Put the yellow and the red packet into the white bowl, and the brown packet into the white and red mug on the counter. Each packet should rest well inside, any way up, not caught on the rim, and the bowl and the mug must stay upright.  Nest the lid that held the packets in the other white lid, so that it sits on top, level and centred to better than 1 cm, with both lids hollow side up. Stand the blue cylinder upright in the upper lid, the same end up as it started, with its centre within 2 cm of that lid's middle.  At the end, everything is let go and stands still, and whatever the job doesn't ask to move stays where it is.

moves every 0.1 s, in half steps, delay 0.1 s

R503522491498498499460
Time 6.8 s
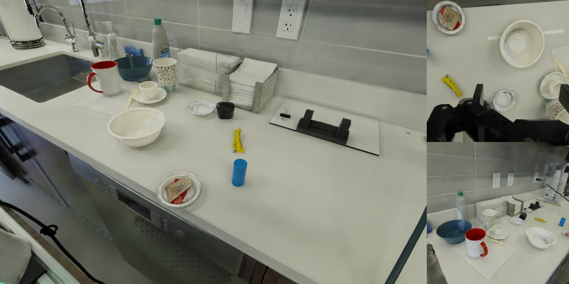C539 R472510361483598509421480558084e394444275

R504544480496494499460
R509584461491488497460
R516618444487484494460
R521646429486480491460
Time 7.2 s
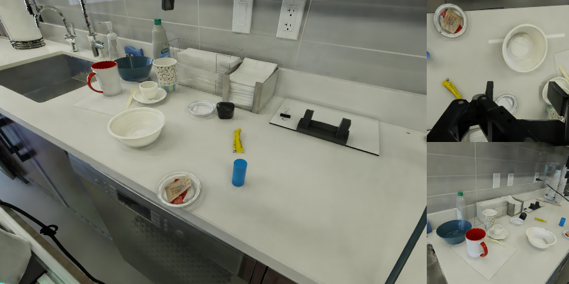C539 R473518358482598505419482556053e394444276

R521660423484478491467
R519666418484476491477
R517666417484474491486
R517666417484474491500
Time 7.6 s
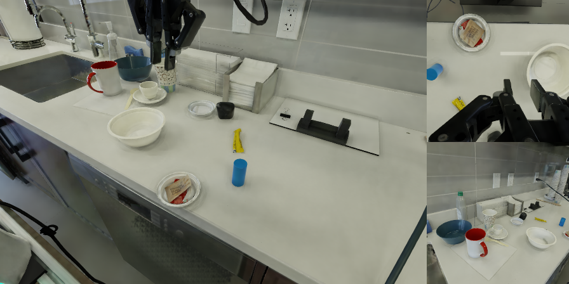C539 R476542347485599495414490549020e396444277

R517664417484474491500
R517656422485474493500
R516650425485476493500
R516624438487478494500
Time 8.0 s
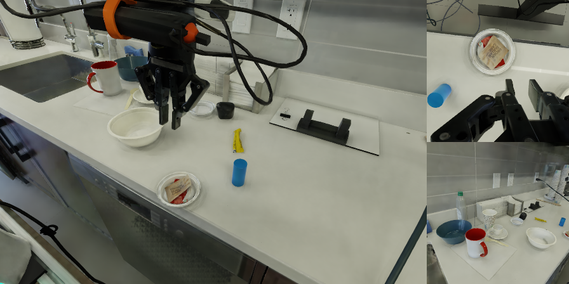C539 R478568335490598484408497539020e401443283

R515602448489482494500
R511562466493488496500
R511532480497492497500
R510512489501494496500
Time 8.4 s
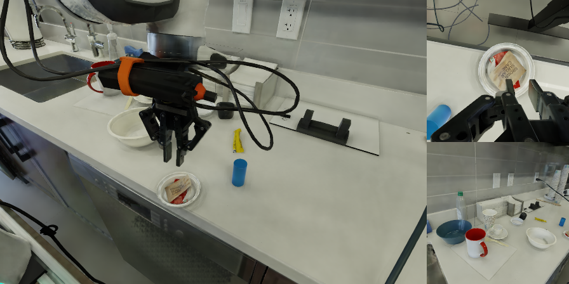C539 R478578331491597479406499534020e405443288

R509502490501494496500
R508498490501496496500
R508498490
R504498493
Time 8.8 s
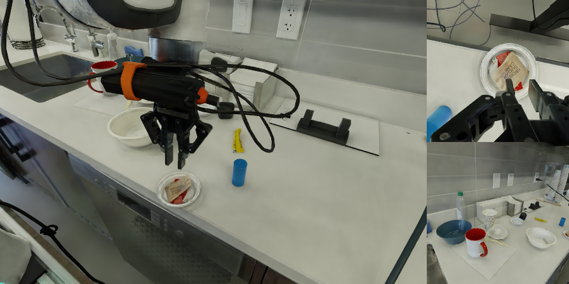C539 R480578330493598479406500533020e406443288

R500498494
R497498497
R496498499
R496496501
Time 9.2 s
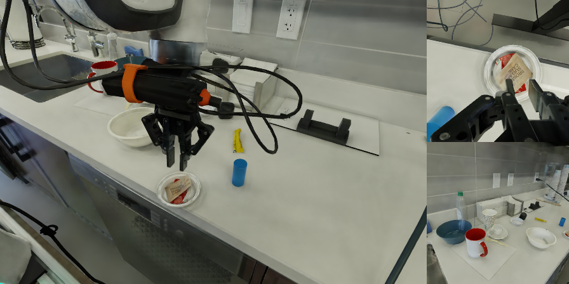C539 R480578329493598479405500533020e405443288

R497496501
hold
hold
hold
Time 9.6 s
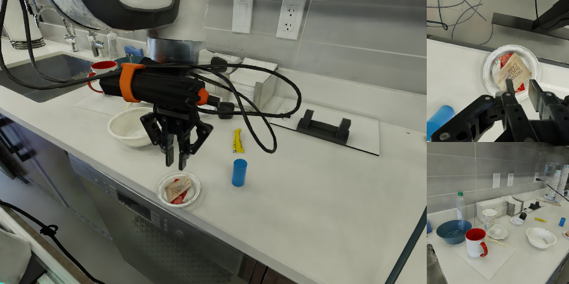C539 R479578330494598480405500533020e405443287

hold
hold
R494510481
R488520460
R482528439
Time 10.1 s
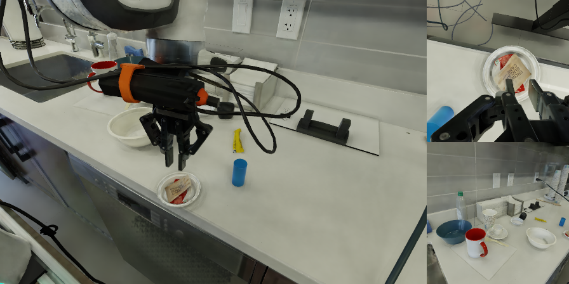C539 R479579326493598479405500533020e404443286

R478534427
R474536426
R473538428
R478550444
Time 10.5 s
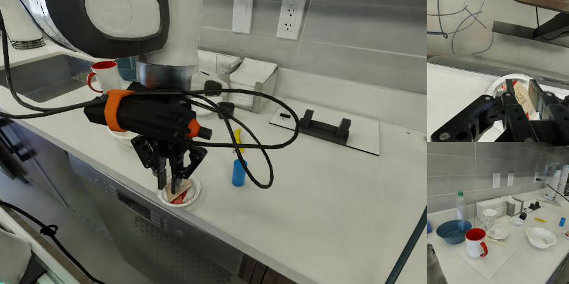C539 R475585315493597479406500533020e404443284

R485560461
R490562478
R498560487
R506546496
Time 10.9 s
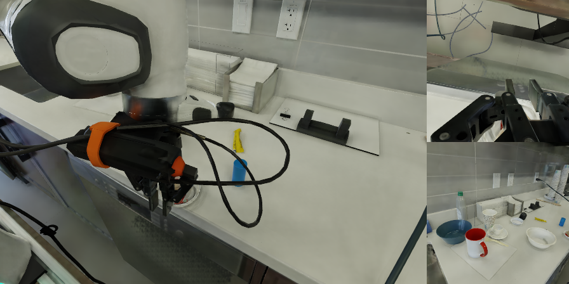C539 R473592312494598481405500533020e405443285

R513530500
R517518512
R522508524
R526504536
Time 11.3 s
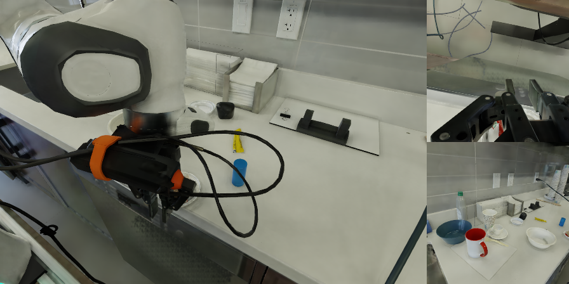C539 R473595312494598481405500532020e408443288

R529504547
R527506551
R525508551
R522510543
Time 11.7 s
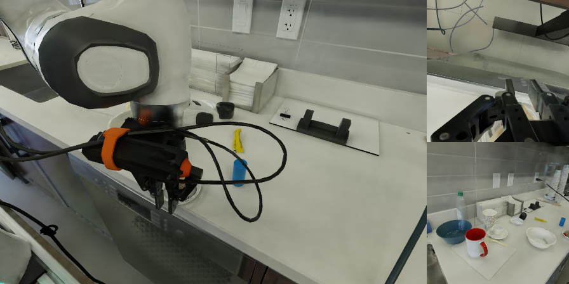C539 R475594318495598481405501531020e410443290

R518510535497504503500
R513508525497504503500
R511508518497504503500
R508506513497504503500
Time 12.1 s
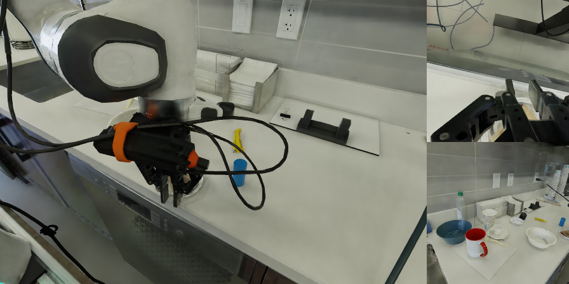C539 R477595320495598481405501530020e412444293

R508506513497506503500
R506506513497506503500
R506506513497506503500
R505506510
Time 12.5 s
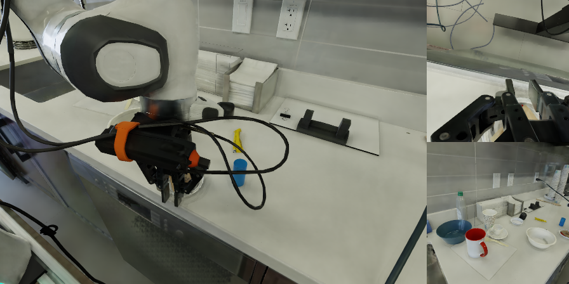C539 R477595321495598481405501531020e412444294

R504504508
hold
hold
hold
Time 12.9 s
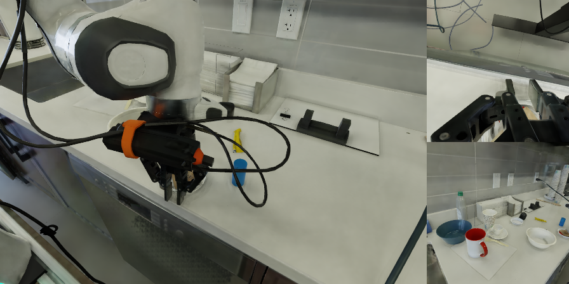C539 R478596322493598479405500532020e414444296

R497498497
R496498499
R496498499
R496498499
R496498499
R496498499
R496498499
R498476499503498499535
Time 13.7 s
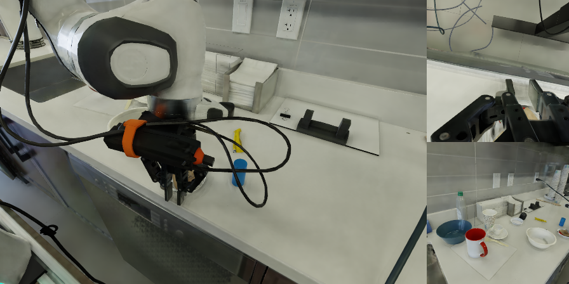C539 R478596322493598479406500533020e414444296

R498454499503498499535
R506428513505492497533
R515408526506486496523
R522418535511462491514
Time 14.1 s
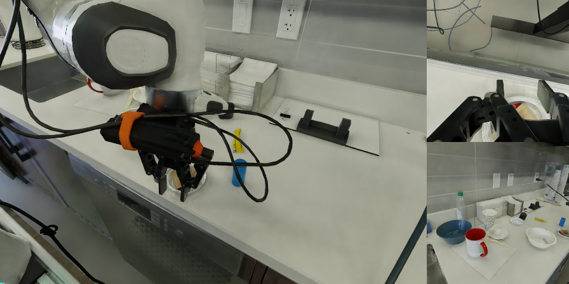C539 R478588324494598481405500531053e409443291

R524434535517442487506
R524458535520428483500
R522474535523420482500
R523486539523420480500
